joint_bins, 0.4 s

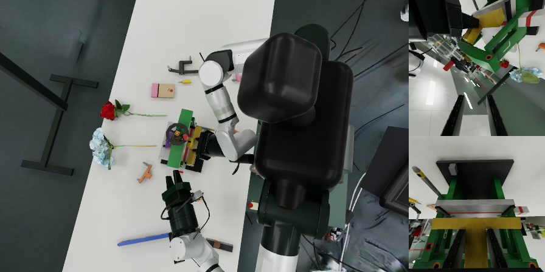R joints -91 -12 107 -107 -28 95 -135, 270 36 171, 64 -1 -77, 1 100 -1, 36. L joints -4 75 -22 -111 170 30 -13, 320 190 298, 47 -84 -26, 52 50 -69, 36. Camera 198 234 1250, 5 -22 -97, -98 -22 0

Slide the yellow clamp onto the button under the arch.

130 131 132 132 135 132 130 0 128 128 128 128 128 128 128 103
